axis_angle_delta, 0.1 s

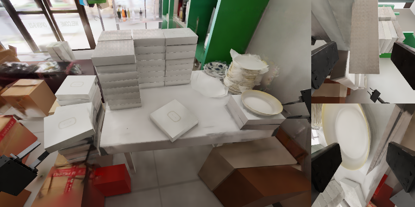R 562 -602 171, 59 21 -78, -73 -27 -62, 55. L 427 487 78, 90 -43 0, 0 0 100, 67. Base. Head 0 44. Camera 146 -2 613, 72 0 -69, 0 -100 0

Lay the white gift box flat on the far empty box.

right position: 0.0 0.0 0.0; gripper: 5.6
left position: 1.1 -0.5 -0.1; rotation: 0.17 -0.99 -0.03 0.2; gripper: 6.4
